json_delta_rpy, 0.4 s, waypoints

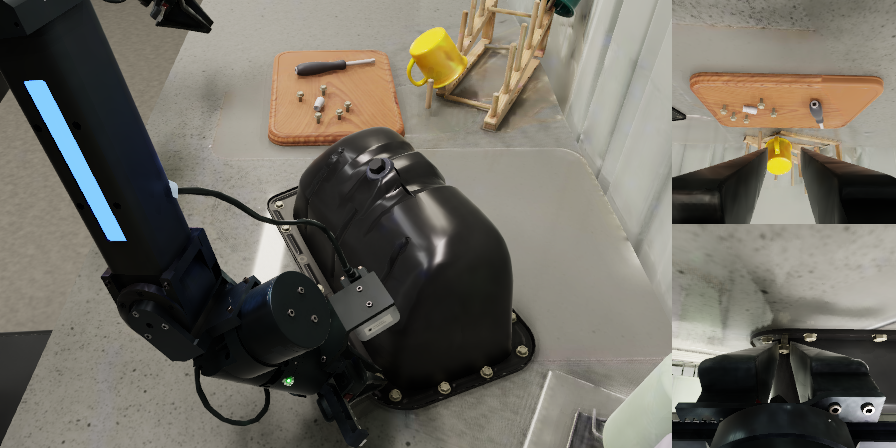R 498 -347 18, 72 24 -65, -32 95 -1, 10. L 296 255 139, 76 0 -65, 0 100 0, 24. Camera 433 -729 545, 6 76 -64, 100 -7 0

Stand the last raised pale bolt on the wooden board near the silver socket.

{"right": {"position": {"x": -20.5, "y": 3.1, "z": 40.9}, "rotation": {"roll": 0.1, "pitch": 0.3, "yaw": 0.0}, "grip": 0.06}, "left": {"position": {"x": 0.7, "y": -1.4, "z": 0.6}, "rotation": {"roll": 0.0, "pitch": 0.1, "yaw": -0.7}, "grip": 0.29}}
